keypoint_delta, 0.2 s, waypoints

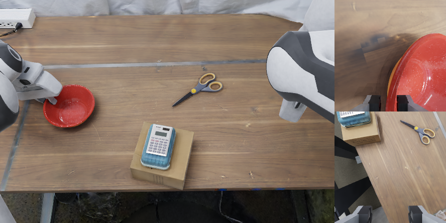R 271 556 390, 0 100 0, 39 0 92, 41. L -383 833 555, 46 87 -14, 84 -48 -24, 17. Camera 876, 0 85 53, 100 0 0

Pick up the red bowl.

R500500500498500496502500504 L499499499488508505517492497
